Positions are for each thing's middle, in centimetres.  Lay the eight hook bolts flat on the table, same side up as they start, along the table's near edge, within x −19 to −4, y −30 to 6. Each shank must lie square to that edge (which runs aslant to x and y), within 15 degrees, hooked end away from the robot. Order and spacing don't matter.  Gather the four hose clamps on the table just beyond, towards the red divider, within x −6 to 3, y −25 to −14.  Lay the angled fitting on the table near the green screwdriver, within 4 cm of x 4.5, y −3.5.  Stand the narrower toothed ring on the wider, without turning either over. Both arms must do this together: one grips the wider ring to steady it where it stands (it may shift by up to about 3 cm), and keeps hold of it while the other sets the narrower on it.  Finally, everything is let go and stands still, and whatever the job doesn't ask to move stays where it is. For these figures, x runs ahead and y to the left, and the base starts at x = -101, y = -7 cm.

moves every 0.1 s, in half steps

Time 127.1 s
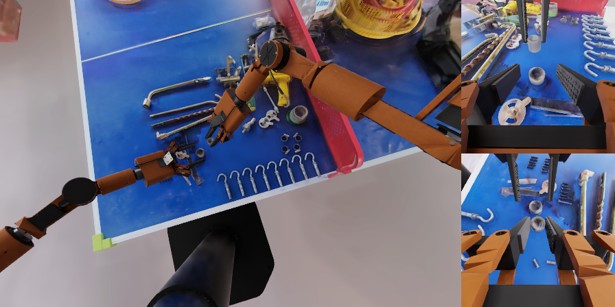C576 R473648299451582470448500585025e565554272 L463654290569557544553501415057e375564196 E500548

L499506502
L500508500
L500508500
L502508501
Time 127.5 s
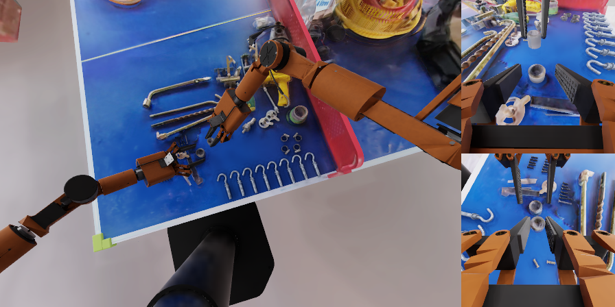C576 R473648299451582470448500585025e565554272 L463656290569557544553501415055e377564197 E500548

L502508501
L500508500
L500508500
L502506501
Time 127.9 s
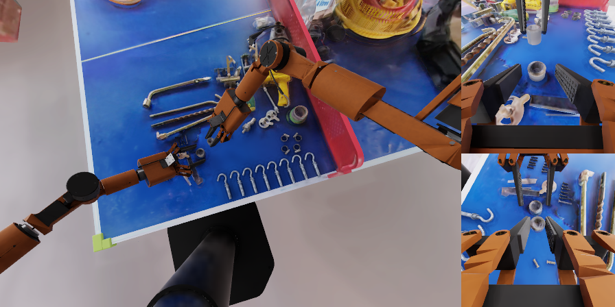C576 R473648299451582470448500585025e565554272 L463658290569557544553501415055e379564198 E500548

L502504501
L500504500
L500502500500500500495
L500500500500500500495
